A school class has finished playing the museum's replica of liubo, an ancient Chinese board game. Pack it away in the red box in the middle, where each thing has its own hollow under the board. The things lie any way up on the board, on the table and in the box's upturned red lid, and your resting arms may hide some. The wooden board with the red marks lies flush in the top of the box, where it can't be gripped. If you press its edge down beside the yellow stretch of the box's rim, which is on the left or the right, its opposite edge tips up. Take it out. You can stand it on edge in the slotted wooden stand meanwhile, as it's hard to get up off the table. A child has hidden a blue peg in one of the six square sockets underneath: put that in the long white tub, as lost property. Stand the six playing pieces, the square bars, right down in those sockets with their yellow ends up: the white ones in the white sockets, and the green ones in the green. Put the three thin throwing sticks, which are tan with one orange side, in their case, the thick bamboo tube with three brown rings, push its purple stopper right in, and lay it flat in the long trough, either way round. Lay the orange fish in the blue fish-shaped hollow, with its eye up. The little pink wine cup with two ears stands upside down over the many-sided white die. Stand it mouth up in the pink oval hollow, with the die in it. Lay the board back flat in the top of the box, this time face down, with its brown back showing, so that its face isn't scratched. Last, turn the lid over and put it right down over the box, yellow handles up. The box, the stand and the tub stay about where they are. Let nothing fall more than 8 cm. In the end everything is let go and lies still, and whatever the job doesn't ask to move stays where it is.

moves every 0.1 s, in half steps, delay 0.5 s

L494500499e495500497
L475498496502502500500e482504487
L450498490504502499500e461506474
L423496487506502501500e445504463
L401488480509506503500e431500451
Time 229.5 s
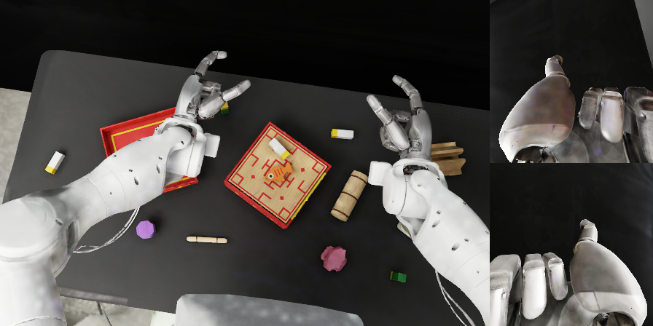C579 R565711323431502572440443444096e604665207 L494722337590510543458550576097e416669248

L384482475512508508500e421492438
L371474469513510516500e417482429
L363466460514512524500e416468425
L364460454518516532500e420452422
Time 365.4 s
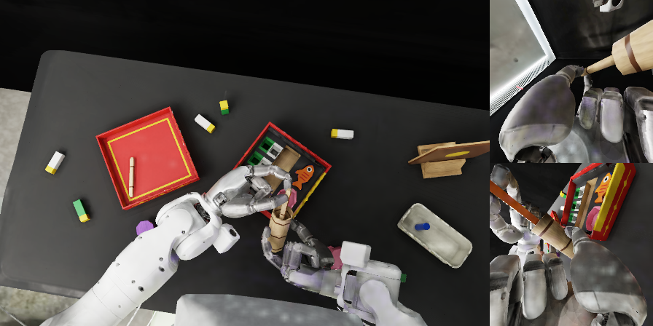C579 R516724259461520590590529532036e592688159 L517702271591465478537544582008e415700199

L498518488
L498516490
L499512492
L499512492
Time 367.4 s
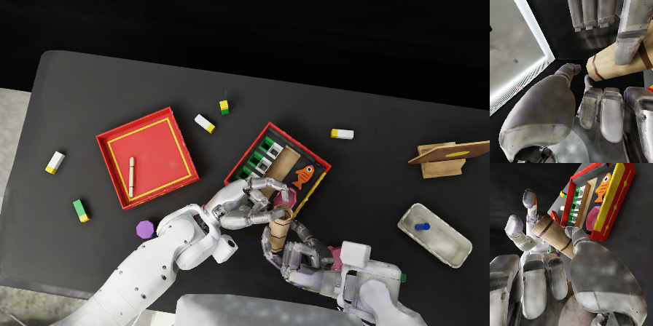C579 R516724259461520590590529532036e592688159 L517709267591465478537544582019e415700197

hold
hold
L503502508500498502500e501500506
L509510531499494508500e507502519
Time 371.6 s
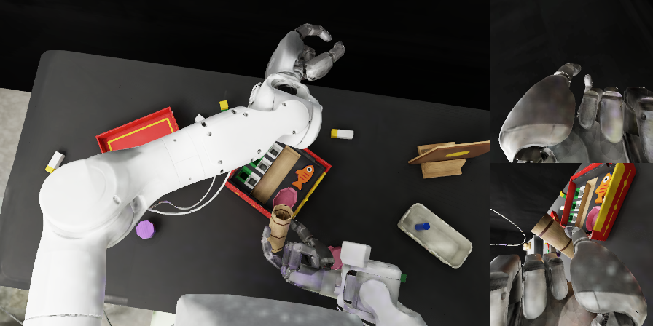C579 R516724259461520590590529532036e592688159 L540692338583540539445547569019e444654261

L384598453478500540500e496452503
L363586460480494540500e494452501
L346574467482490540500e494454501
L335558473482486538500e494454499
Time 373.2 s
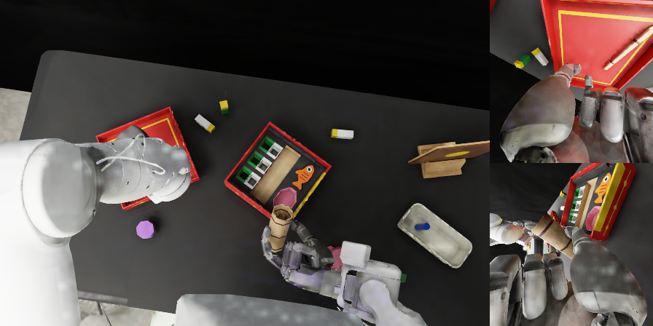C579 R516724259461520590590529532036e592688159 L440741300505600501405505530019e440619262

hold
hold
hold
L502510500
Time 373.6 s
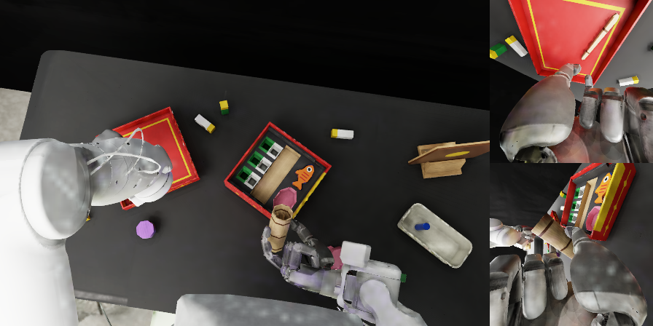C579 R516724259461520590590529532036e592688159 L432740298500600500403500524019e440617262

L502522498
L501530494
L501528496e531522505
L501526496e539518505
L504522497
L501522496
L502514498
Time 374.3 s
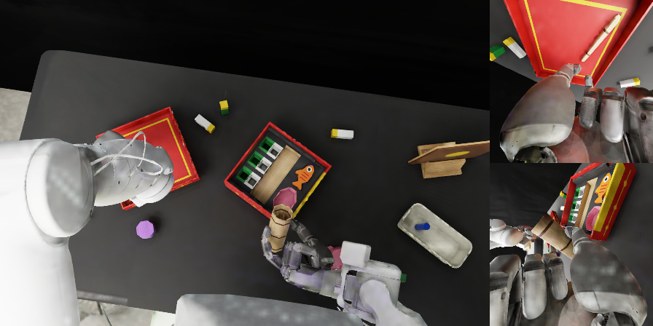C579 R516724259461520590590529532036e592688159 L432742298500600500403499525019e441619262

L500512498e529508501
L500514500e535510500
L504514501
L502514500
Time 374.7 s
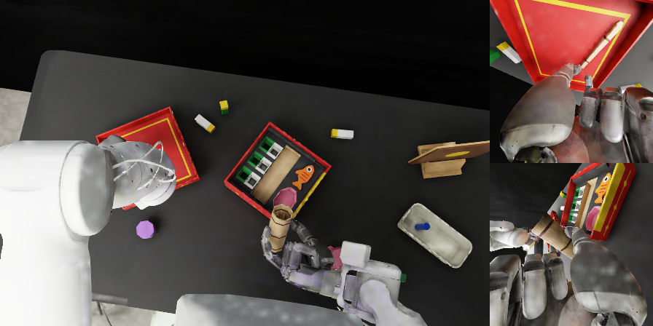C579 R516724259461520590590529532036e592688159 L432748297500600500403499525019e446623263

L500512498
L500510498
L500510500e514508500
L502506500500500498488e514504500
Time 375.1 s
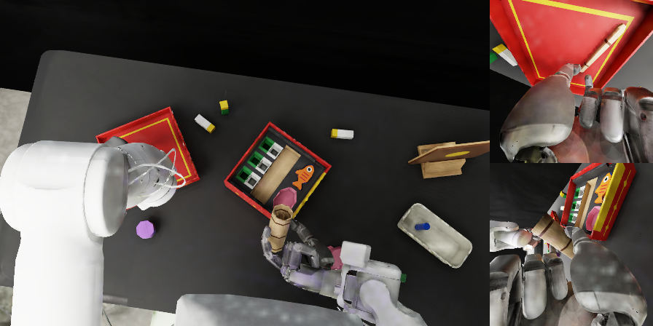C579 R516724259461520590590529532036e592688159 L432751297500600500403499524019e449626263

L502502500500500498488
hold
hold
hold
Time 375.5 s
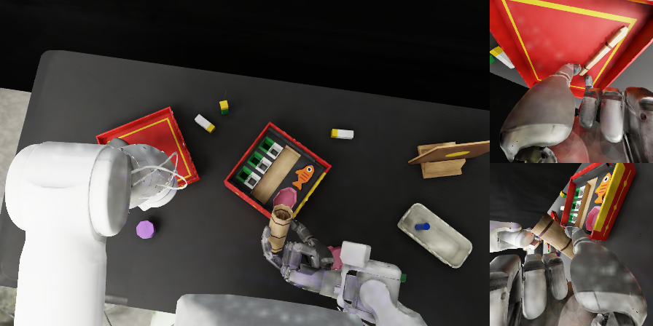C579 R516724259461520590590529532036e592688159 L432753297500600500403499524019e450628263

hold
hold
L500502500
L500506500
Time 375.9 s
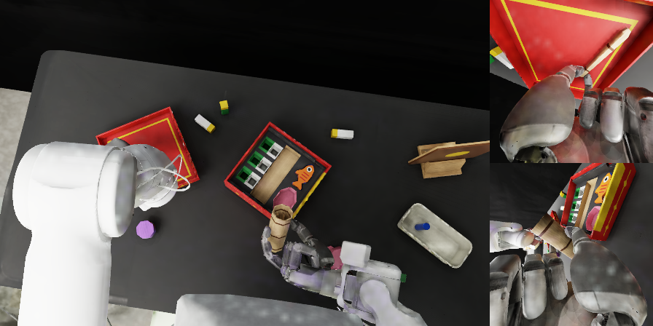C579 R516724259461520590590529532036e592688159 L432753297500600500403500524008e451629263

L500504500500500500492
L502502498500500500492
L502502498500500500495
L502502498500500500495
L502502498500500500495
L500490498
L500478498
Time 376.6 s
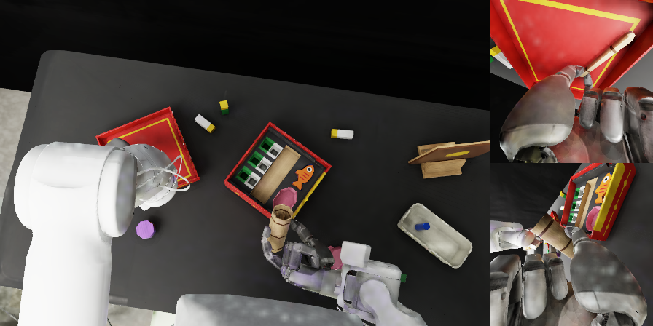C579 R516724259461520590590529532036e592688159 L432754297500600501403500524008e451629263

L500476502
L502488502
hold
hold
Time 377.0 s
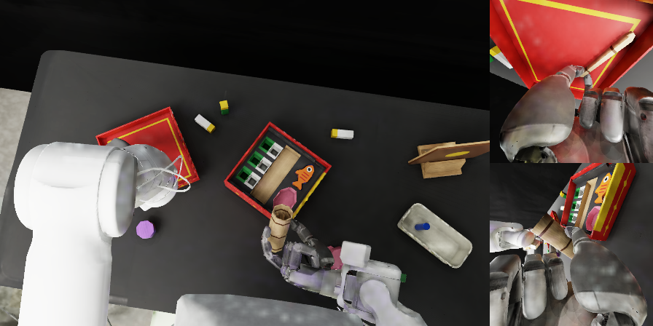C579 R516724259461520590590529532036e592688159 L432753296500600500403500524007e451628263

hold
L500488500
L500476500
L500478502
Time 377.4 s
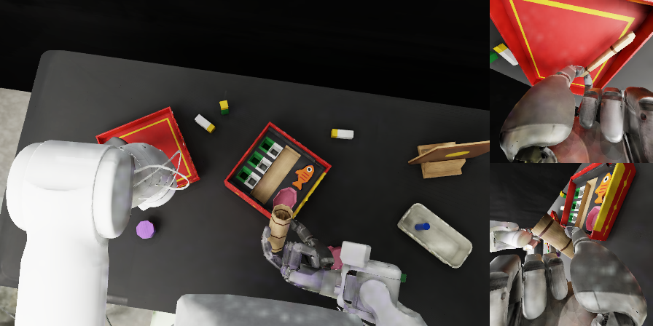C579 R516724259461520590590529532036e592688159 L432750297500600501403500524007e451625263

L500490500
hold
hold
hold
hold
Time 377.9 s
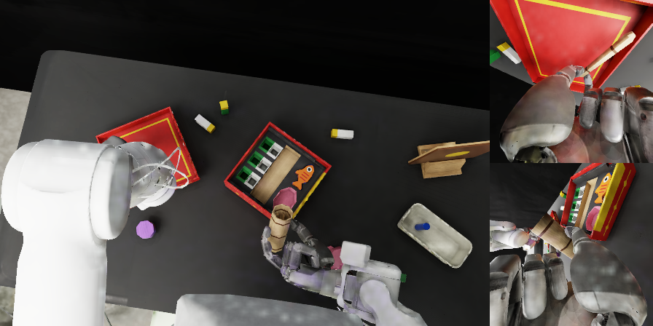C579 R516724259461520590590529532036e592688159 L432747297500600501403500524007e451623263

L504500499499500496495e494498499
L515500495498500486495e472490501
L537498490498500474495e443482500
L559488490499498460495e418476494
L581472498503498449495e400472485
L599448512510502439495e388474474
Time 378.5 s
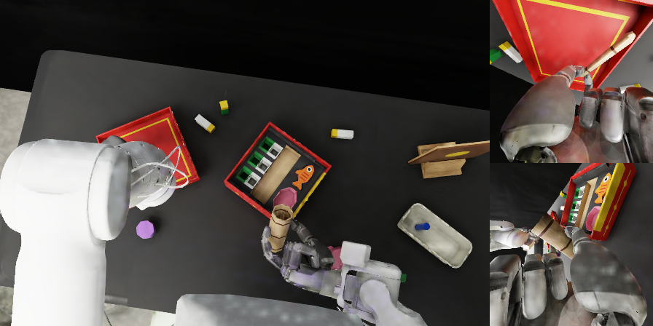C579 R516724259461520590590529532036e592688159 L432746297501600501403501524007e450622262

L612420526515504435495e382478463
L614392537521504435495e385486455
L605368545528504436495e392494447
L589356544531506442495e405500445
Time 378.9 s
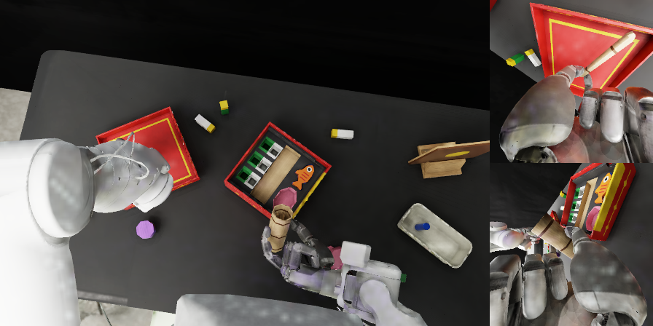C579 R516724259461520590590529532036e592688159 L443745295524597500406523524007e437618261

L565362538530504452495e423506450
L543386527524502463495e442508459
L521430517515502479495e467506475
L507474507505502493495e488502492
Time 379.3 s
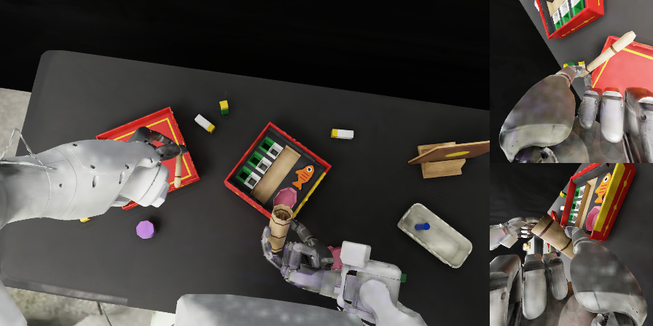C579 R516724259461520590590529532036e592688159 L466726301566575509427560533007e414614254

L502496502
hold
hold
hold
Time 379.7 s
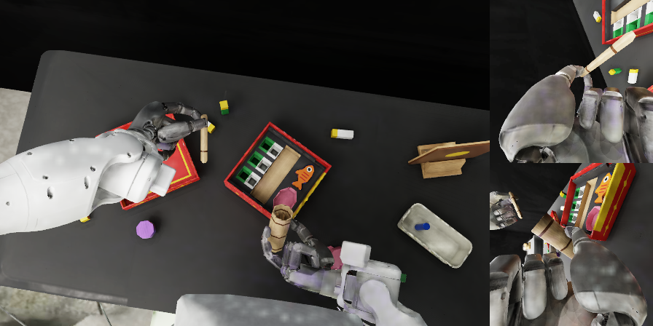C579 R516724259461520590590529532036e592688159 L479700307586548518449572548007e400615245

L508500497502502500495e500504502
L525504492506508497495e501516506
L546508482509516492495e502530514
L564510473512522490495e505544517
L579508464518526487495e505556517
L586506455519528483495e505566515
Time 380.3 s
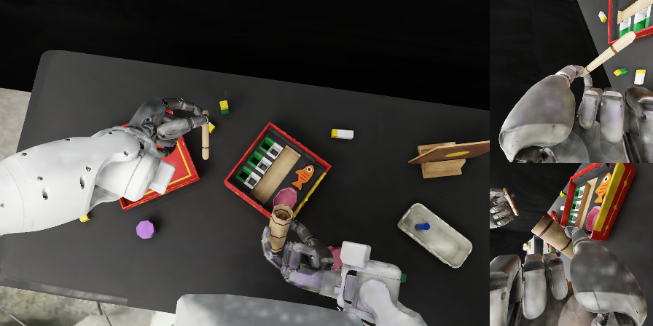C579 R516724259461520590590529532036e592688159 L480698308587546518451572550007e399616244

L584500447521528478495e504574511
L580494444524528474495e503580506
L571488443524524474495e502582498
L558484446524520474495e498580490
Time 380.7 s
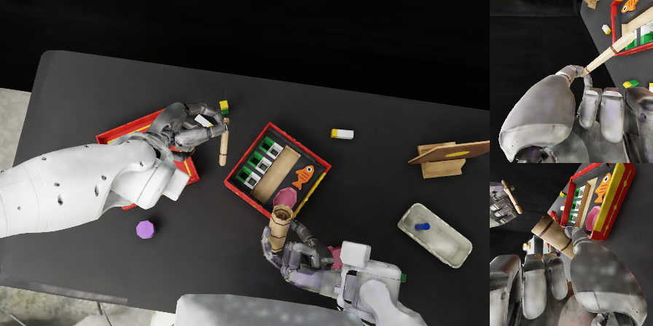C579 R516724259461520590590529532036e592688159 L491699303591540510463569562007e399623246

L545480452524516474495e497574484
L531480456522512476495e497568480
L518482462519508479495e496558478
L509488472515506483495e496546478
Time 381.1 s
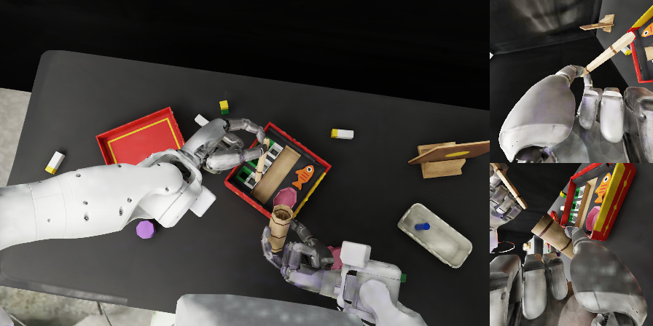C579 R516724259461520590590529532036e592688159 L509697293597523495490560579007e400638248

L505492481512504488495e497534482
L502496487507500493495e498520490
L501498494e499506496
hold
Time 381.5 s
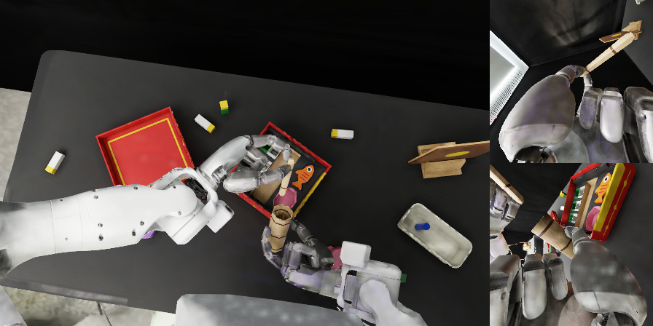C579 R516724259461520590590529532036e592688159 L518692283599506487509545589007e400653245

hold
hold
hold
L497510494
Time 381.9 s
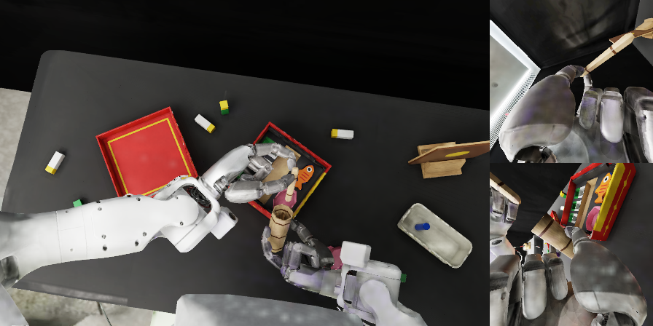C579 R516724259461520590590529532036e592688159 L519691279599499485514537592007e399659242

L496520487498502502495
L495524485
L495522485498502502495
L495524485496502501495
L495524485
L496516489
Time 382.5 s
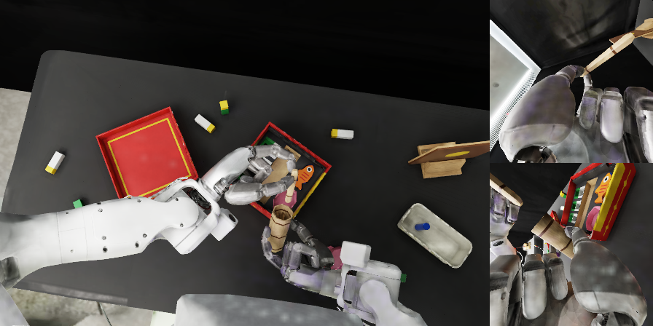C579 R516724259461520590590529532036e592688159 L519692278599500485514538592007e399660242

L496516489
L497520484
L497524482e495520485
L497524482e495522483
